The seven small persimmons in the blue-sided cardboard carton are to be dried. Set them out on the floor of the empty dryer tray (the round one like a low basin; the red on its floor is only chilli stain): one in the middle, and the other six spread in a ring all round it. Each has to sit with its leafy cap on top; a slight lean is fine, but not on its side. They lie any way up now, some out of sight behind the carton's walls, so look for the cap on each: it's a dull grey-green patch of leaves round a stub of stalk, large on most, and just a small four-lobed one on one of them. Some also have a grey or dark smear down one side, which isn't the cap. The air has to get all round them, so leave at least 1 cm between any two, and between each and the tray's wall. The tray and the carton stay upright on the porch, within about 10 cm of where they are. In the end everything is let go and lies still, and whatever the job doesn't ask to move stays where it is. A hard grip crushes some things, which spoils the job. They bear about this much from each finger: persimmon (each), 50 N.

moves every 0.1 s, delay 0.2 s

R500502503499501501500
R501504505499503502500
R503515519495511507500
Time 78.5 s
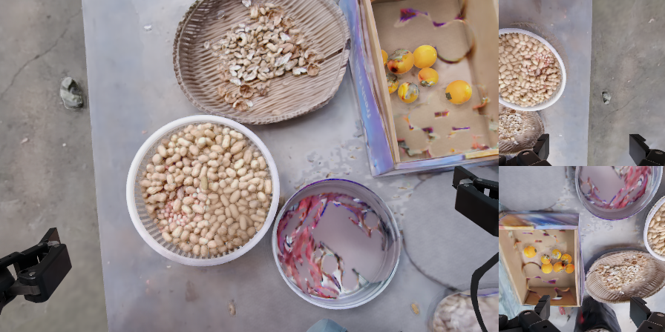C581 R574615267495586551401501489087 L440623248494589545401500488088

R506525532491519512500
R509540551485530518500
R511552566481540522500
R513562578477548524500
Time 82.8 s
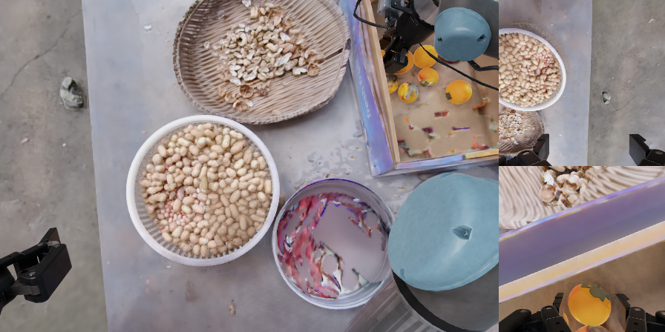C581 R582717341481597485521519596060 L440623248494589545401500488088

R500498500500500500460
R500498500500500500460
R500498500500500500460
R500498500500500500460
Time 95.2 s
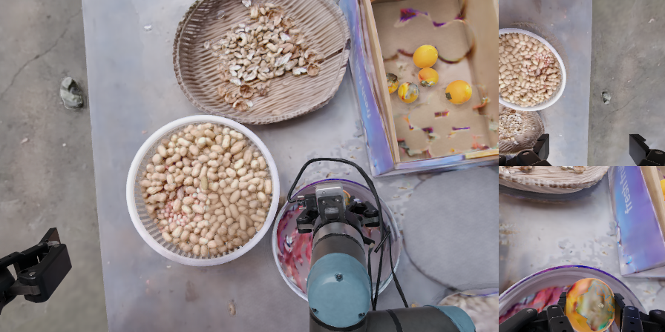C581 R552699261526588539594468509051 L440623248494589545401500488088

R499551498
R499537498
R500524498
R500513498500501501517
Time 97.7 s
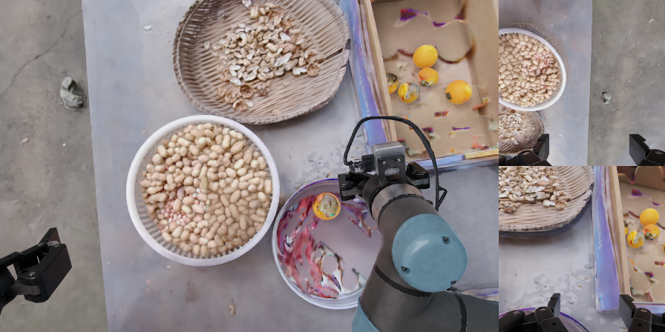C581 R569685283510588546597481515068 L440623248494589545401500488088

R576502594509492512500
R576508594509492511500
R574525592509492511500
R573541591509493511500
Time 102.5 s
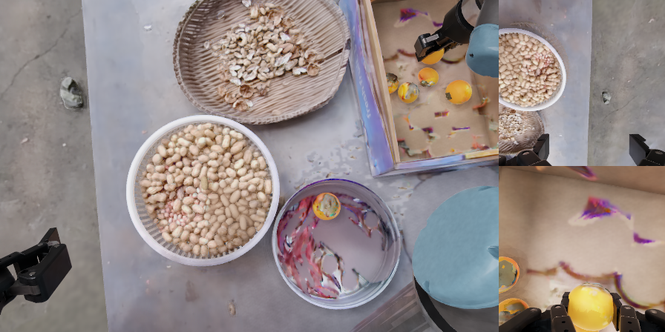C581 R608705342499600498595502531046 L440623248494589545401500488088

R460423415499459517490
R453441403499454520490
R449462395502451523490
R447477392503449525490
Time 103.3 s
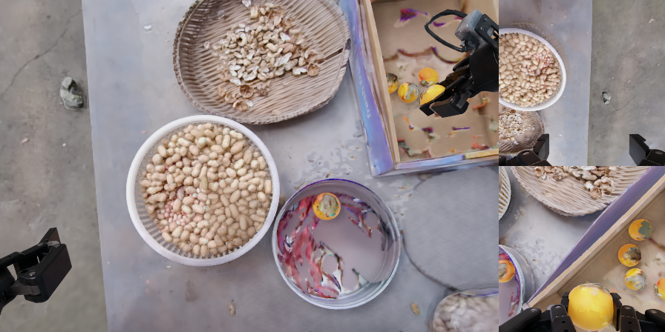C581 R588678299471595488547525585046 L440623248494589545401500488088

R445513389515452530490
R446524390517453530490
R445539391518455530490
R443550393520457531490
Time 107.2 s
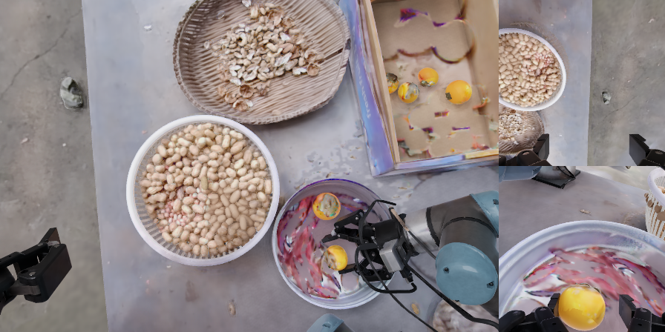C581 R552715234435572475452488587068 L440623248494589545401500488088

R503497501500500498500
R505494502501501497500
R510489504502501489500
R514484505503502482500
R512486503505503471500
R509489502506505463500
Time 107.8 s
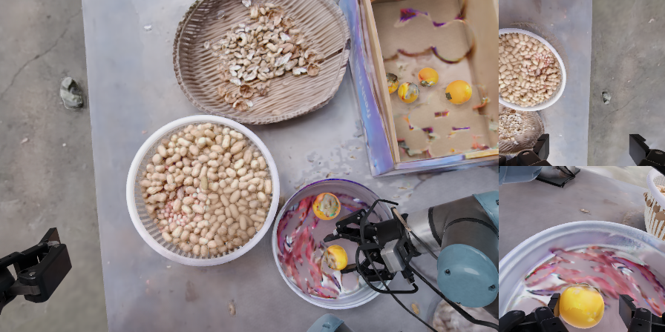C581 R553713235439575476452489587068 L440623248494589545401500488088

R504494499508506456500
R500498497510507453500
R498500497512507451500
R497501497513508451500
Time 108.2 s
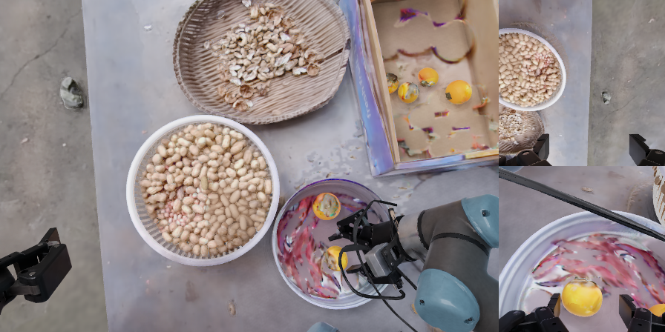C581 R555710235465592481454501589068 L440623248494589545401500488088

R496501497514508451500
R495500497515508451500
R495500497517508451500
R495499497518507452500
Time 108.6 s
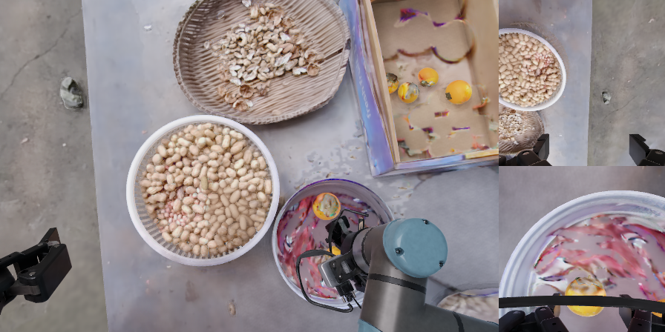C581 R555711234505599491461510592068 L440623248494589545401500488088

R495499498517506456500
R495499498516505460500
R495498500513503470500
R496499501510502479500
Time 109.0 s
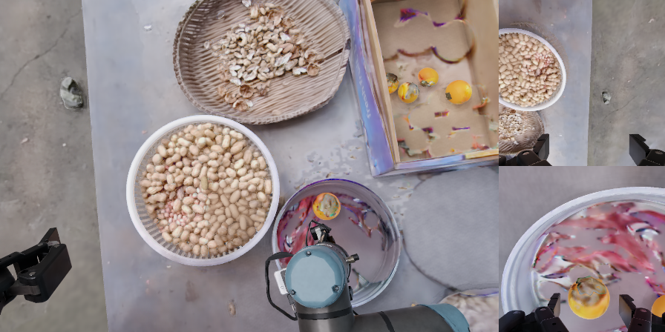C581 R554711233543590501471512595068 L440623248494589545401500488088

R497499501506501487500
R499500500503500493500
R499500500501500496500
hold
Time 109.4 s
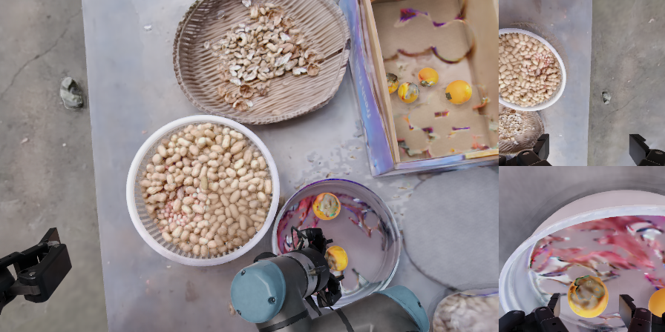C581 R553710233558581507475509596068 L440623248494589545401500488088

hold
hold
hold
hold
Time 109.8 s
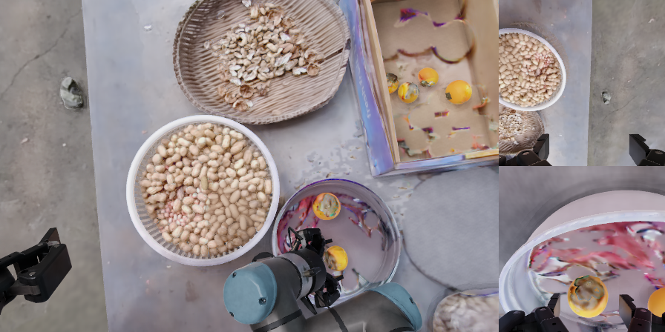C581 R553710233560580508475509596068 L440623248494589545401500488088

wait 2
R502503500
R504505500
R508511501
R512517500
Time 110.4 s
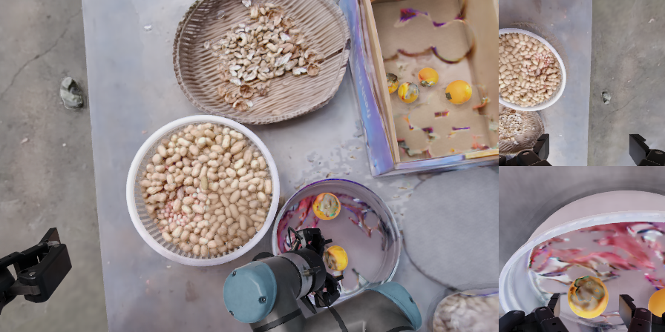C581 R553711233559580507475510596068 L440623248494589545401500488088

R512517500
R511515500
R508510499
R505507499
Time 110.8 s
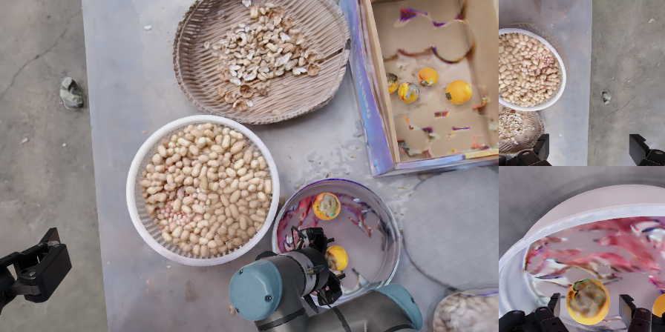C581 R555714233559580507475510596068 L440623248494589545401500488088

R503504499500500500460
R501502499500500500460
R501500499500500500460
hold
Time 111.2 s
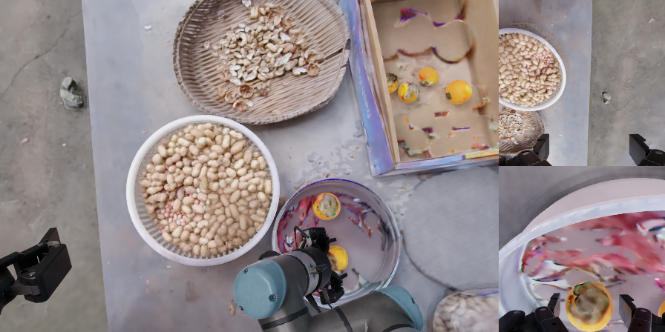C581 R556716233559580507475510596068 L440623248494589545401500488088

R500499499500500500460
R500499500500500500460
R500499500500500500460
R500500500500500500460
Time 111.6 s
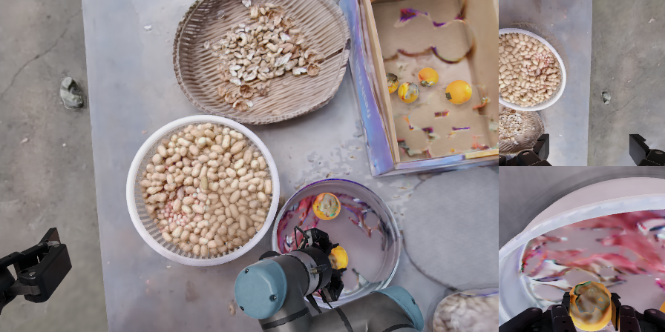C581 R556716233559580507475510596044 L440623248494589545401500488088

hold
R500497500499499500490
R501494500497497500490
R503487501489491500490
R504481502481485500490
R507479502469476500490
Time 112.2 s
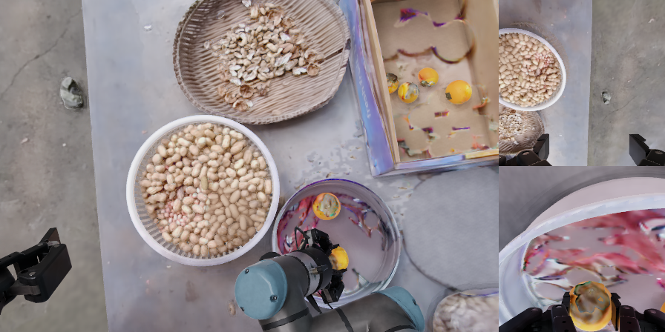C581 R557715233559581507473511596044 L440623248494589545401500488088

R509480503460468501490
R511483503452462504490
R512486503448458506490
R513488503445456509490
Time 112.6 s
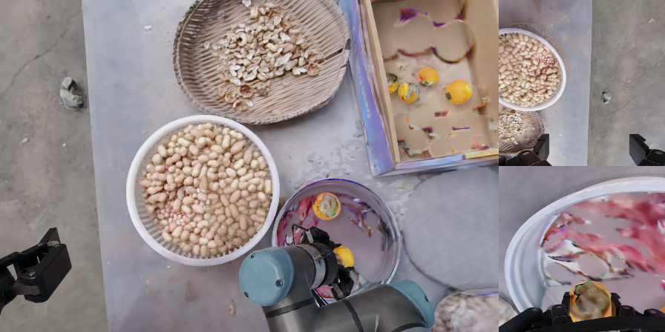C581 R558710233558581497454536582044 L440623248494589545401500488088

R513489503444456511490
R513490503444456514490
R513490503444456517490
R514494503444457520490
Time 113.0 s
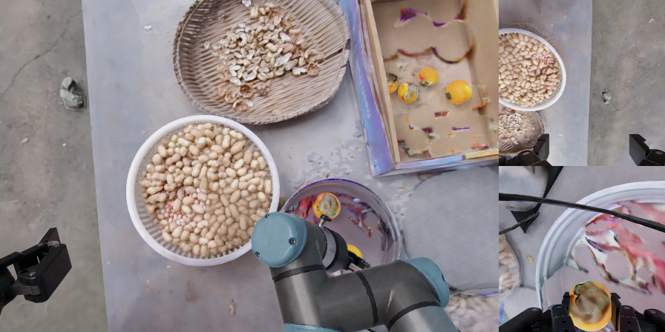C581 R562707234556580481428559537044 L440623248494589545401500488088

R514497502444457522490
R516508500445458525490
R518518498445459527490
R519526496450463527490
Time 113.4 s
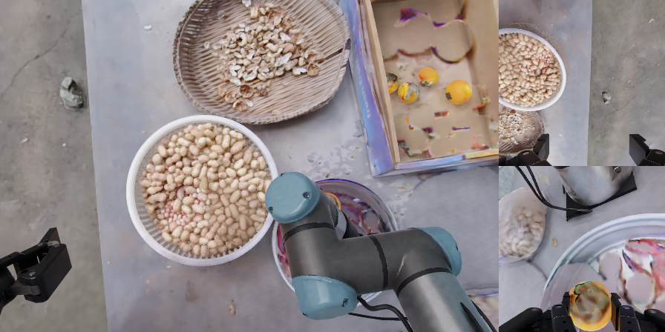C581 R565706234554576463416550481044 L440623248494589545401500488088

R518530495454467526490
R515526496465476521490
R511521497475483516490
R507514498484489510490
